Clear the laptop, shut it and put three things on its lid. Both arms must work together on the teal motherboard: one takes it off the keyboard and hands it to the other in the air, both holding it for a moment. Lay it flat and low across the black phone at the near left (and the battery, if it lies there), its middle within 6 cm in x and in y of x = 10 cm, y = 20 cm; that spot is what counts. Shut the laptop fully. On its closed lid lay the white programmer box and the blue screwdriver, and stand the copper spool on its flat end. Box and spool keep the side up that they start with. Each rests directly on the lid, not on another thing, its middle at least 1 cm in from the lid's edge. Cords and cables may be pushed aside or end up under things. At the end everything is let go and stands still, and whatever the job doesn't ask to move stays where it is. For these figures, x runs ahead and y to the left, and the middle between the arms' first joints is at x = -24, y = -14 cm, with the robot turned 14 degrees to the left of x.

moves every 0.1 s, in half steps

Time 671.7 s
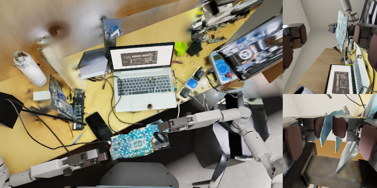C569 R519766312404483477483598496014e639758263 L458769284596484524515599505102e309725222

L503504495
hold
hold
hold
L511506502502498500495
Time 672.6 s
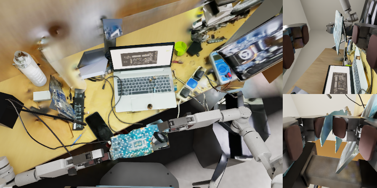C569 R519766312404483477483598496014e639758263 L462772285596484525515599506094e312730221

L517514505504500499495
L520512506
L513508503
L513504503502500500492e514518481
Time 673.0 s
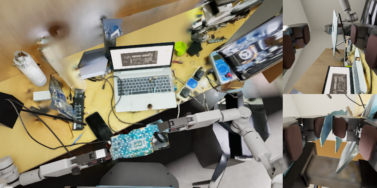C569 R519766312404483477483598496014e639758263 L465774286596483524516599507087e315734221

L517504505502498500492e518520478
L517504505
L515504503
L513504503
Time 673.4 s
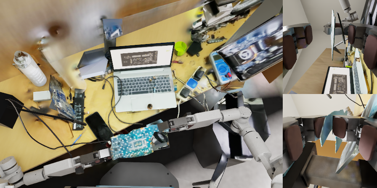C569 R519766312404483477483598496014e639758263 L469775287595483525516598507082e317738219

L513502503500500500490
L511502504500500502491
L511500502e510510490
L509500502e512512487
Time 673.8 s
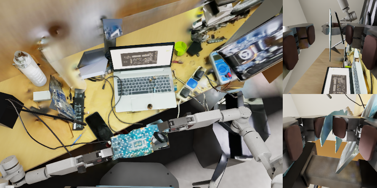C569 R519766312404483477483598496014e639758263 L471776288596484525515599508071e318739219

L507500503
L506500501
L506500501
L506500501
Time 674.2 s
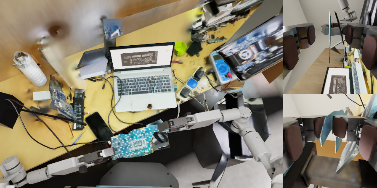C569 R519766312404483477483598496014e639758263 L472776288595484525515599508070e319740218

L507500503
L506500501
L504500501
hold
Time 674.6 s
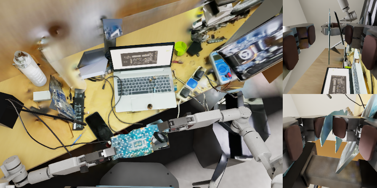C569 R519766312404483477483598496014e639758263 L473776288595484525515599508070e320741218

L502500502500500498481
L504500501500500500483
L504500501
L504500501
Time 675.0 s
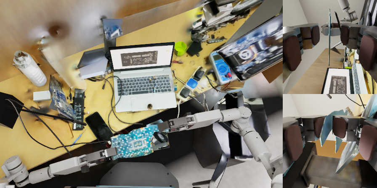C569 R519766312404483477483598496014e639758263 L474776288595484525515599508053e320742218

hold
L502498502500500498481
L503500504500500500483
L504500501500500500495
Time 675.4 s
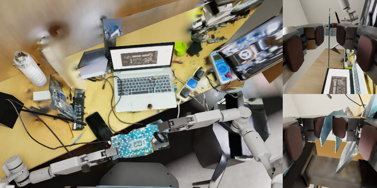C569 R519766312404483477483598496014e639758263 L475776289595483525515599508029e320742219

L502498500500500500488
L502498500500500500491
L502500500500500500494
hold
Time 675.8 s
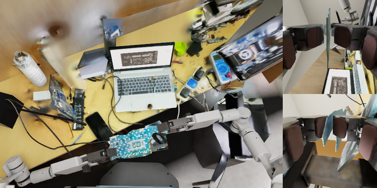C569 R518766311404483477483598495014e639758263 L475775288595483525515598508012e321742219

hold
hold
hold
hold
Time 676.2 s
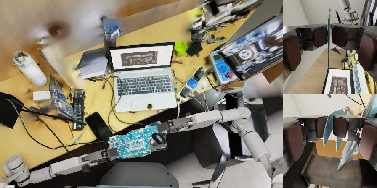C569 R518766311404482477483598495014e639758263 L475775288595483525515598508014e321742219

hold
hold
hold
hold
hold
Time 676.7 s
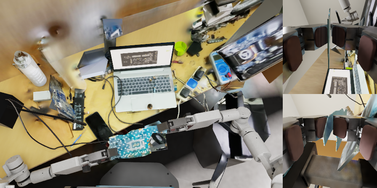C569 R518766311404482477483598495014e639758263 L475775288595483525515598508014e321742219

R500500500500500500540
R500500500500500500540
R500500500500500500540
R500500500500500500540
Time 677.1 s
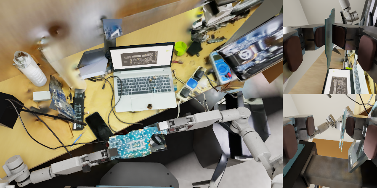C569 R518766311404482477483598495080e639758263 L475775288595483525515598508014e321742219

R500500500500500500530
R500500502500500500512
hold
hold
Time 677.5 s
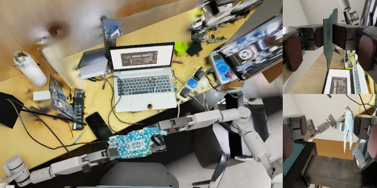C569 R518766312404482477483598495100e639758263 L475775288595483525515598508014e321743218

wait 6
L493496504500488490500
L485492505498476480500
L482500502497470484500
L481508506499466494500
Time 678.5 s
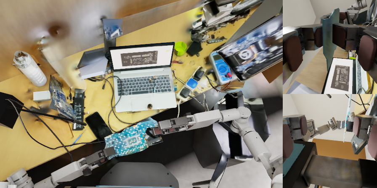C569 R518766312404482477483598495100e639758263 L472775290587475542522597512014e327746208

L480508504497464496500
L480512502498464498500
L478514501498464498500
L478516501498464498500
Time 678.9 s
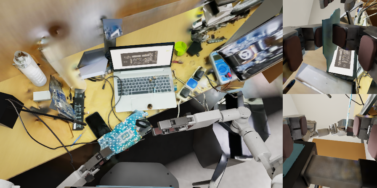C569 R518766312404483477483598495100e639758263 L467777291572474564519597518014e336747192

L487510499498478498500
L490512500498480498500
L480514504500470500500
L488512500500480500500
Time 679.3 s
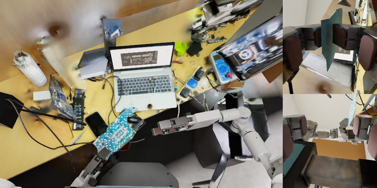C569 R518766312404483477483598495100e639758263 L464779292560474576516597520014e348749181

L489514498498480500500
L480514504500470500500
L488512500498478498500
L486514503498480498500
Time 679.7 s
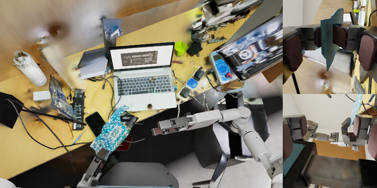C569 R518766312404483477483598495100e639758263 L460782293546474585512597523014e360750174

L481516506500474500500
L487516505498476500500
L486516503498476498500
L482518504500474498500
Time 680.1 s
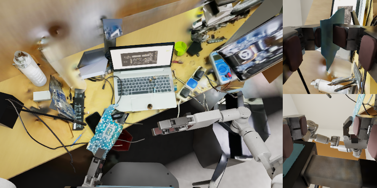C569 R518766312404483477483598495100e639758263 L457785293529474592508597524014e374752169

L485522505498478500500
L485518505498476500500
L481518506498474500500
L483518508498476500500
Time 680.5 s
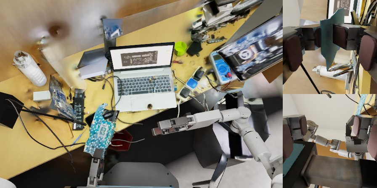C569 R518766312404483477483598495100e639758263 L453789294512476596503597524014e389753168

L487522507498480498500
L491526508496484499500
L492524510494484501500
L491520508494486501500
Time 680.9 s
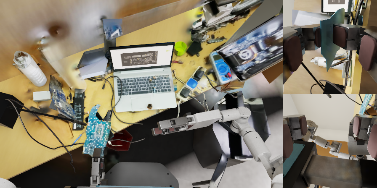C569 R518766312404483477483598495100e639758263 L450794296500479598500598521014e400754169

L497522505490494500500
L499526504485498499500
L499526504484498499500
L496524503485496499500
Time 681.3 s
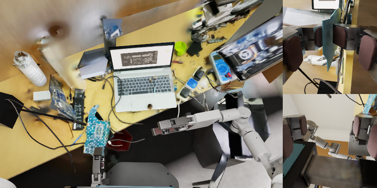C569 R518766312404483477483598495100e639758263 L450800297497489599500599511014e402751166

L498520500487498499500
L500516500490500500500
L500508498496500501523
L499502496500500500523
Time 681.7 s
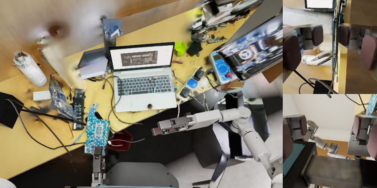C569 R518766312404483477483598495100e639758263 L450802297496495600501600505034e402749164

L501502494500500500535
L500504492500500500526
L501506484500500500508
L503506477
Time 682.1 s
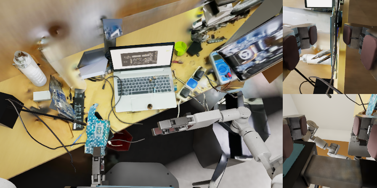C569 R518766312404482477483598495100e639758263 L449803295496494600500600506063e402749164

L505506474
L504506479
L502504481500500500508
L502500481500500500509
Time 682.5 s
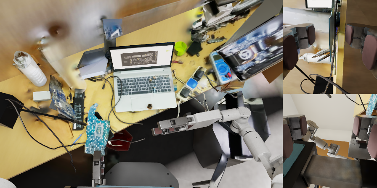C569 R518766312404482477483598495100e639758263 L450804290496494600500600506071e403748164

L503500483
L503500483
L503498485
L501500487
